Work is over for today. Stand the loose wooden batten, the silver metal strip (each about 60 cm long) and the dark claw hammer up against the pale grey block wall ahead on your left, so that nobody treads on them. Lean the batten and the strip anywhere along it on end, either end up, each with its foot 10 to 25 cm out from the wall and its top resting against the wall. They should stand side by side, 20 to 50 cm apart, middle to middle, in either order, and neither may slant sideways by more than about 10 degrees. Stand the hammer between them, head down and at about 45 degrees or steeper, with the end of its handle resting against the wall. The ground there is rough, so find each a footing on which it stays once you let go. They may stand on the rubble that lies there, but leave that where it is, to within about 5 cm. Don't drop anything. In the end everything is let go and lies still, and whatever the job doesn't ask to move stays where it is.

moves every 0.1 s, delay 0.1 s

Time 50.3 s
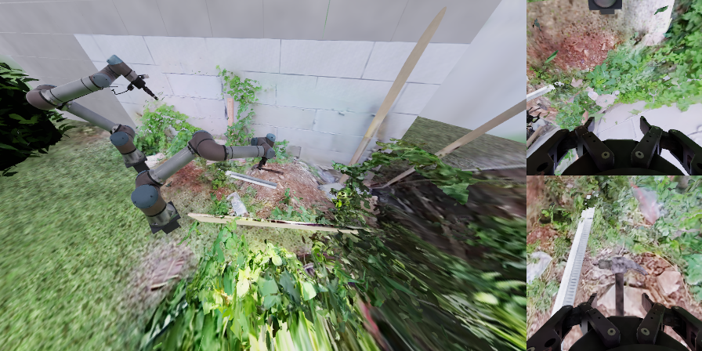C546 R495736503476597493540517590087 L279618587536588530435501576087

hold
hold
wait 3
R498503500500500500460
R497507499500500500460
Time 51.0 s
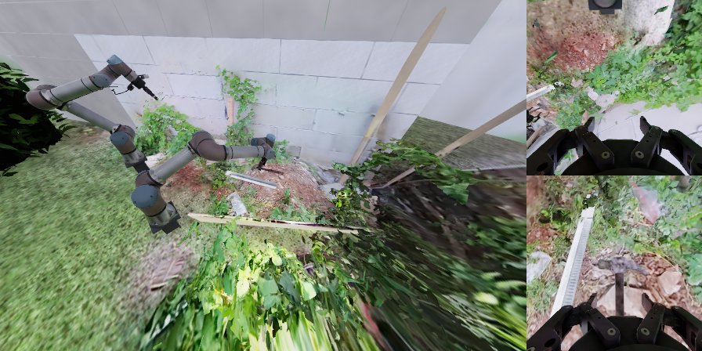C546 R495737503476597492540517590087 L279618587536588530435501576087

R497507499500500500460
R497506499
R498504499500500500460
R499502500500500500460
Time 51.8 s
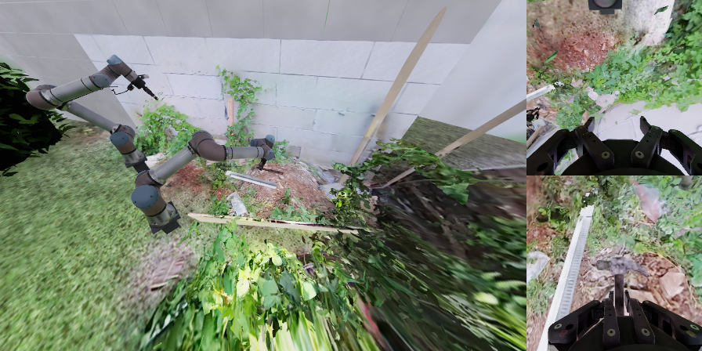C546 R494739503476597492540517590024 L279618587536588530435501576087

R500495499500500500476
R500491499500500500476
R500479499
R500468499
R501451500
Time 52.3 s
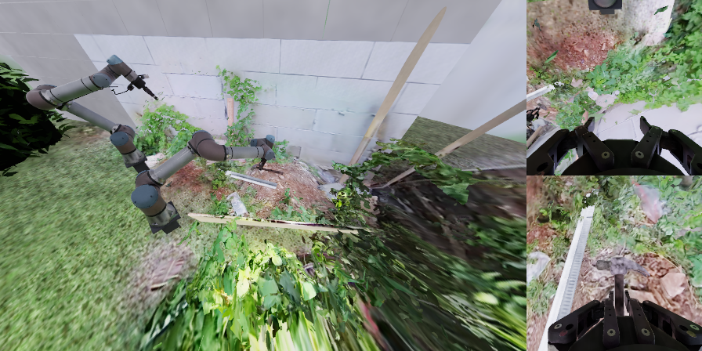C546 R494737503476597492540518590024 L279618587536588530435501576087

R502439500
R502434500
R502432500
R502440500
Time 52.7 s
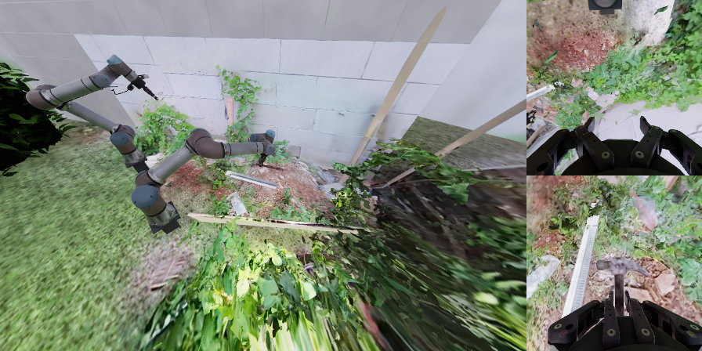C546 R494724503476597492540518590024 L279618587536588530435501576087

R502448500
R501463500
R501475500
R501484500
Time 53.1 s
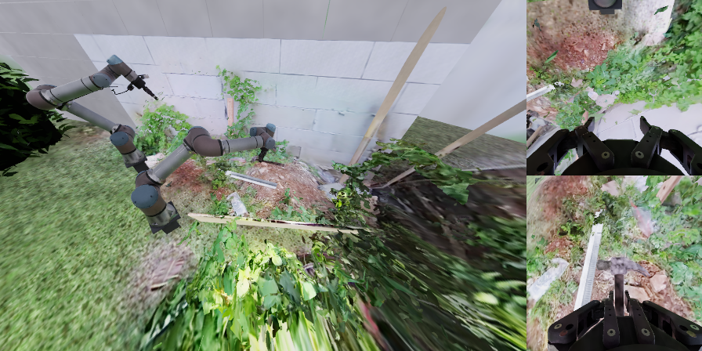C546 R494714503476597492540518590024 L279618587536588530435501576087

R501489500
R502492500
R502494500
R501496500
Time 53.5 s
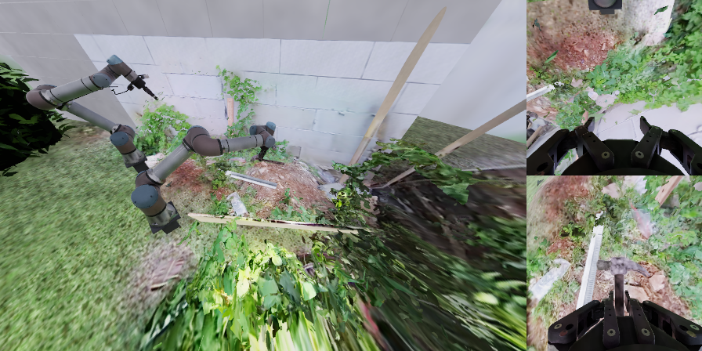C546 R494712503476597492540517590024 L279618587536588530435501576087

R501498500
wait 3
R491500506500496497490
R482501512499492495490
R464502525499483490490
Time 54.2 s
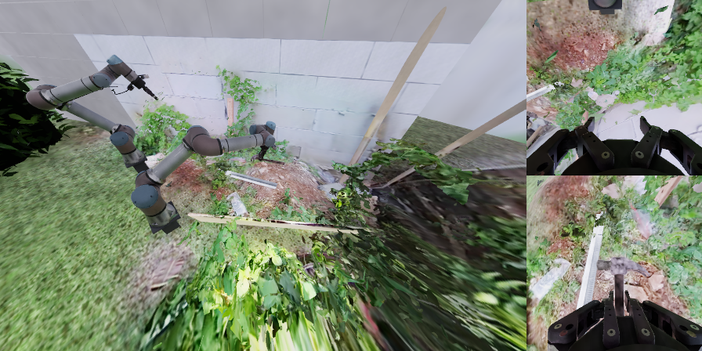C546 R493711503477597492539517590024 L279618587536588530435501576087

R448503537499476485490
R432503548500469481490
R420503557500464477490
R412503563502460475490
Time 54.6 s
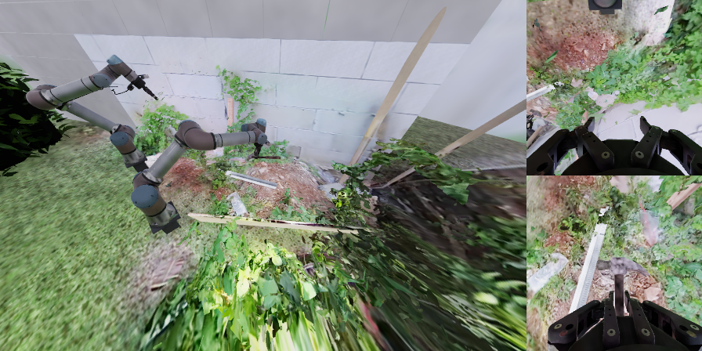C546 R481712513492599488522513597024 L279618587536588530435501576087

R407503566504458474490
R406503569506457473490
R405502572508456474490
R406502575511456474490
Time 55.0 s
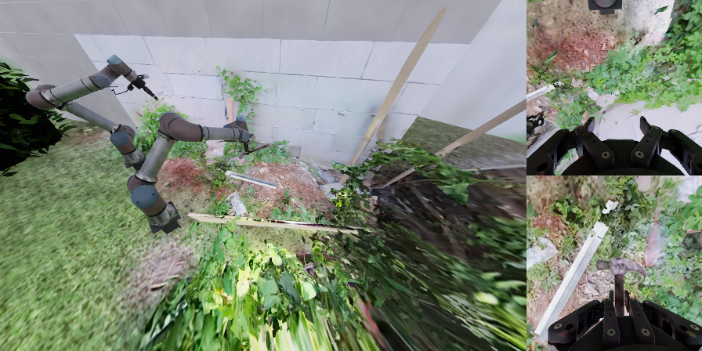C546 R459712530517598493489509599024 L279618587536588530435501576087

R408501577512457476490
R410501580514458477490
R411501582516458479490
R413501584517459481490
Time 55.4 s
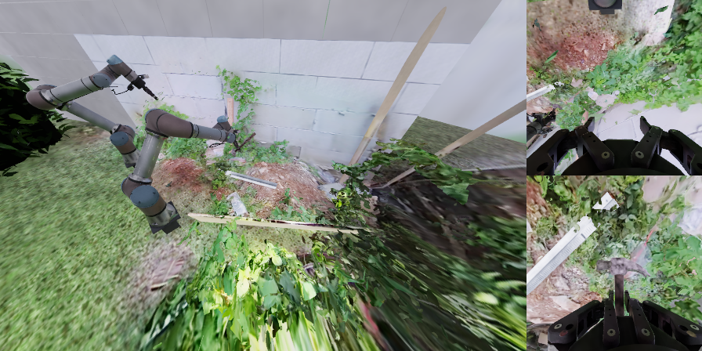C546 R438712549536592513456504590024 L279618587536588530435501576087

R413502586518460483490
R414505587518462485490
R414504588519463487490
R414504588520464489490
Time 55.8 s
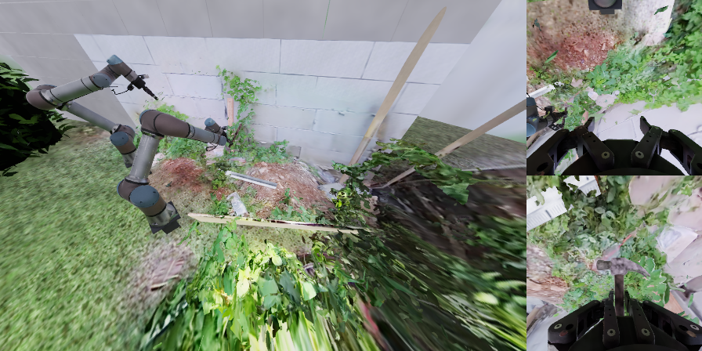C546 R418712570539583539429500571024 L279618587536588530435501576087

R414503589520464490490
R413502588520465492490
R412503586520466493490
R411503585520467495490
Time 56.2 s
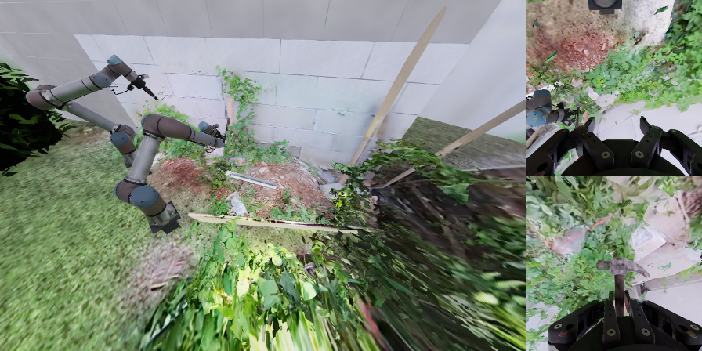C546 R398712592530572563412496546024 L279618587536588530435501576087

R411504584519468496490
R418512581517471498490
R425519577514474499490
R445531564508480500490
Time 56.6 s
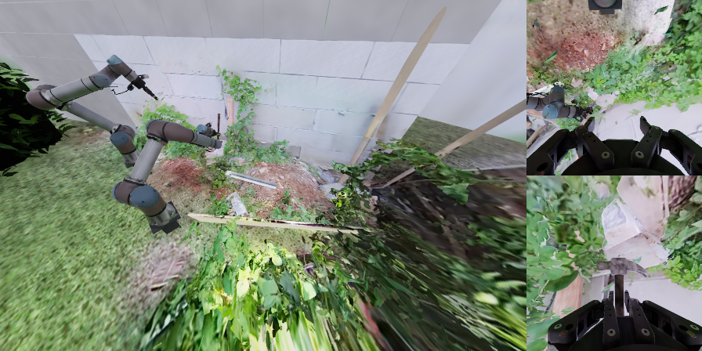C546 R378713612514560579403494522024 L279618587536588530435501576087

R463541553503486501490
R480545539499491501490
R491545529497495501490
R497539521496497501490
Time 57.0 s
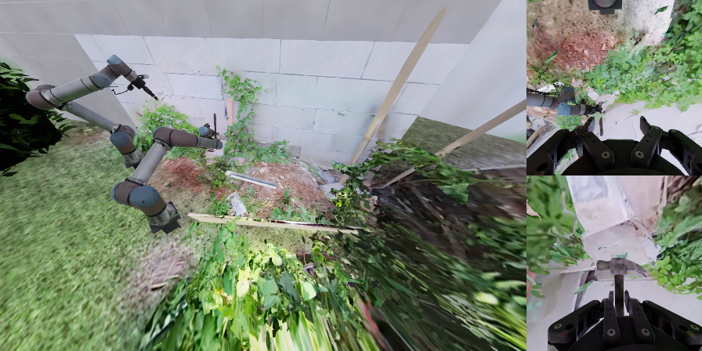C546 R369722625504558581401493510024 L279618587536588530435501576087

R499532515497499501490
R499523509
R499515505
R499510502
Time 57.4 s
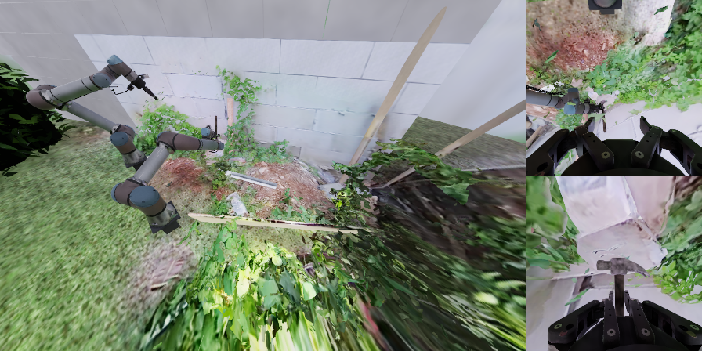C546 R370728628503560580401493510024 L279618587536588530435501576087

R499507500
R499505500
R499504500
R499503500
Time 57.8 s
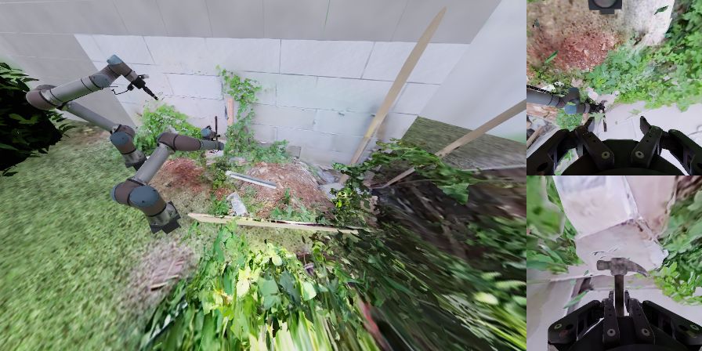C546 R369729628503560580401492510024 L279618587536588530435501576087

R499502499
R499502499
R499503499
R499504500499500501490
R499505500
R499506500498500501490
R500505501
R500505501498499501490
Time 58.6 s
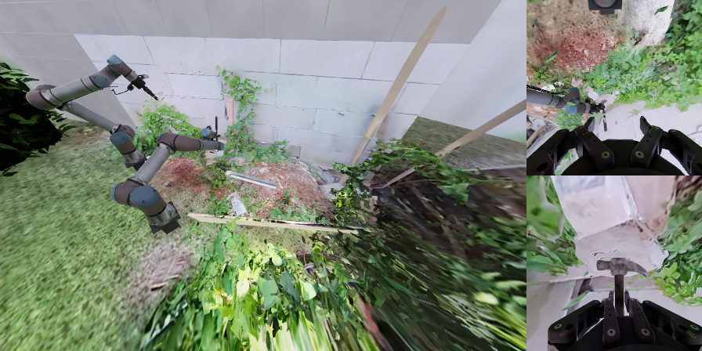C546 R369730629503561579401492510024 L279618587536588530435501576087

R500506501
R500506500498499501490
R500506500
R500506500498500500490
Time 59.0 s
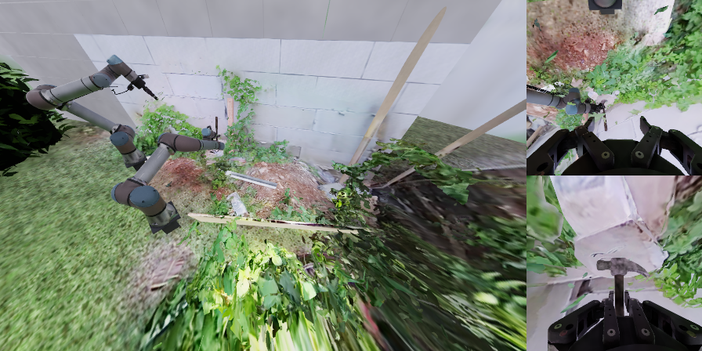C546 R369731629502562578401491510024 L279618587536588530435501576087

R500506500
R500506500
R500506500
R499506500
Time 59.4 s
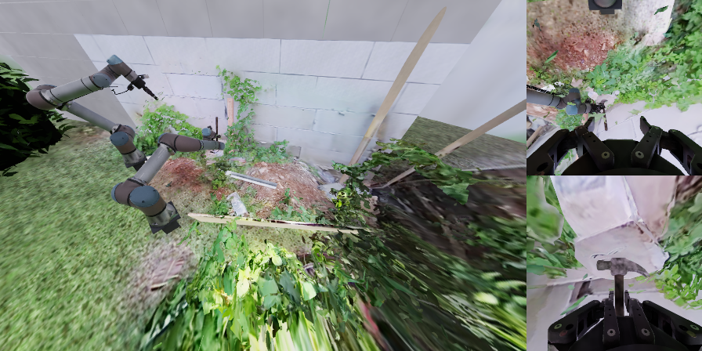C546 R370732629502563578401491510024 L279618587536588530435501576087

R499505500
R499505499
R499505499
R499506499
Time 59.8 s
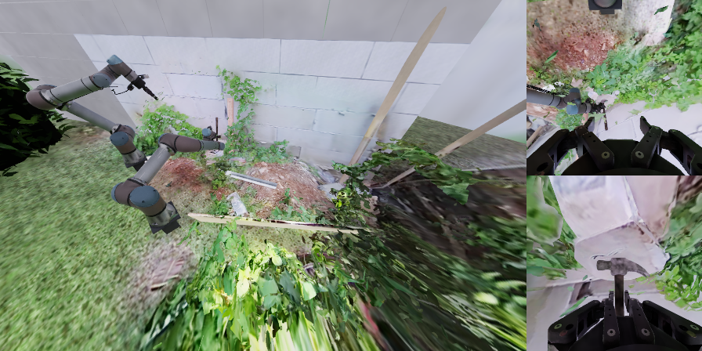C546 R370733629502563578401492510024 L279618587536588530435501576087

R499506499
R499505500
R500505500
R500505500
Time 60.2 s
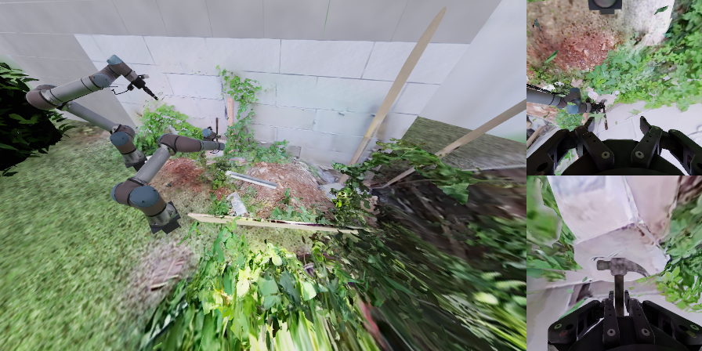C546 R370734629502563578401492510024 L279618587536588530435501576087

R499506500
R499506499
R499507499
R499507499
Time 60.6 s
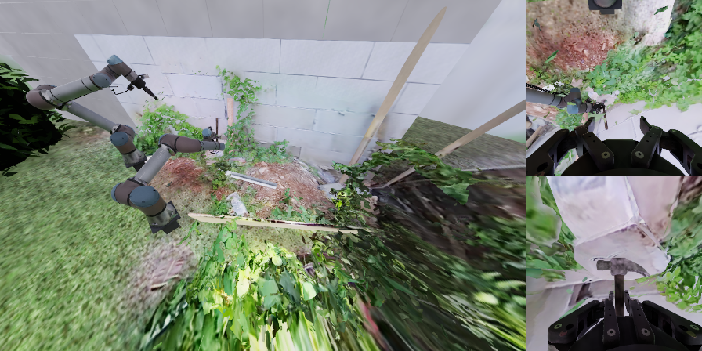C546 R370734629502563578401492510024 L279618587536588530435501576087

R499508499
R499509498
R499510498
R500500500
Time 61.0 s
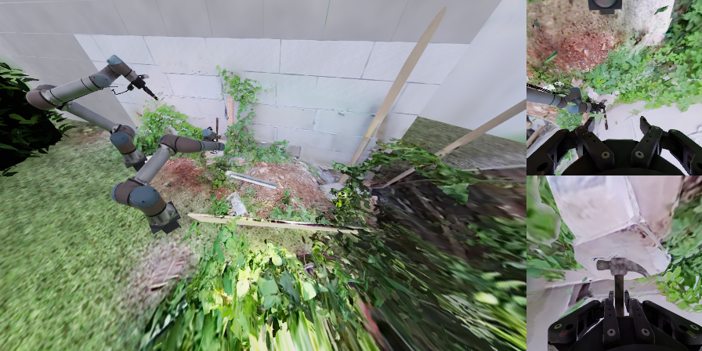C546 R370734630503562578401492510024 L279618587536588530435501576087

R500500500500500500490
hold
hold
hold
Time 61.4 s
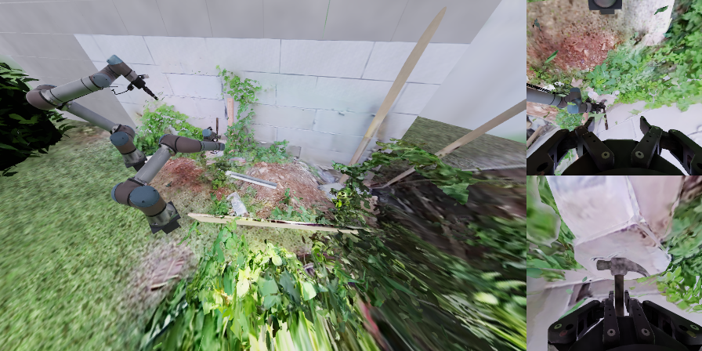C546 R370734630503562578401492510024 L279618587536588530435501576087

R500500499500500500540
R500500499500500500540
R500500499500500500540
R500500499500500500540
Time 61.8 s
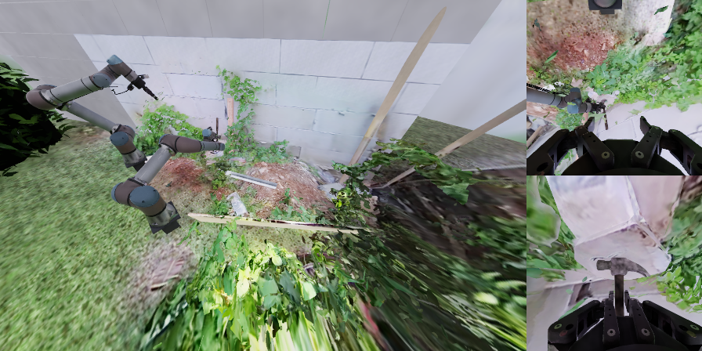C546 R370734630503562578401492510033 L279618587536588530435501576087

R499493491500500500540
R499487483500500500540
R501476465499501500525
R503466451499503500524
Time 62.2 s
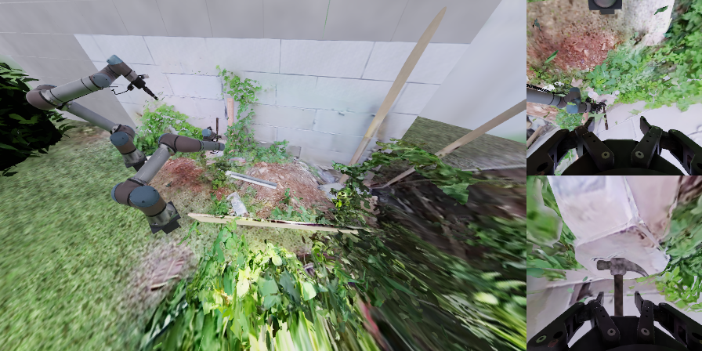C546 R370732627503562578401492510072 L279618587536588530435501576087

R515466432496510501515
R526469418493517502500
R540478409490525504500
R550486403488531505500
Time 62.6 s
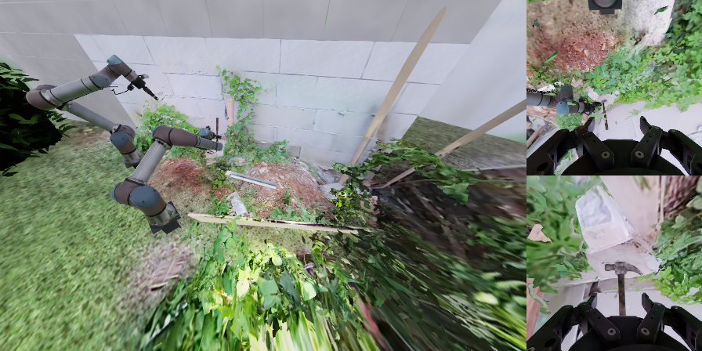C546 R374724611509565575402491519087 L279618587536588530435501576087

R556492401487535506500
R559496400487537507500
R560498400487538508500
R561499400487539509500
